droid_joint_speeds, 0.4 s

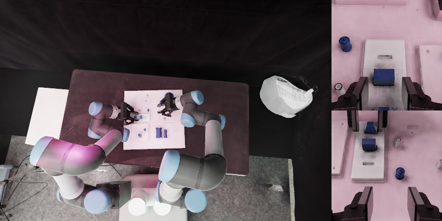R joints -194 -73 118 -119 -47 -111, 510 -65 99, -2 71 -70, 100 2 0, 31. L joints -196 -65 128 -169 -132 67, 474 83 50, 1 -70 -72, -100 -2 1, 30. Camera 140 -86 1445, 26 -1 -97, -1 -100 1

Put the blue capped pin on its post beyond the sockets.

[0.09, -0.06, 0.12, -0.42, -0.12, 0.67, 0.64, 0.47, -0.42, -0.17, 1.04, -0.07, 0.64, 0.64]
